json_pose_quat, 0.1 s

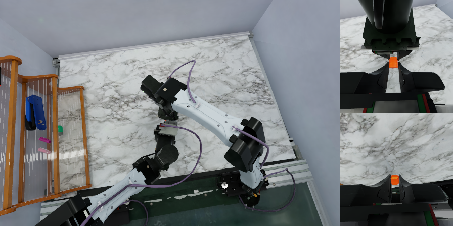R 314 -19 99, 12 -4 -99, -29 -96 0, 25. L 288 -12 103, 92 -28 -29, -30 -95 -1, 26. Camera 149 -1 766, 27 -4 -96, -16 -99 0
{"right": {"position": [0.314, -0.019, 0.099], "rotation": [0.011, 0.987, -0.148, 0.061], "gripper": 0.025}, "left": {"position": [0.288, -0.012, 0.103], "rotation": [0.084, 0.793, -0.125, 0.590], "gripper": 0.026}}

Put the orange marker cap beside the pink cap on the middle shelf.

{"right": {"gripper": 0.000}, "left": {"position": [0.288, -0.011, 0.103], "rotation": [0.083, 0.793, -0.124, 0.590], "gripper": 0.000}}
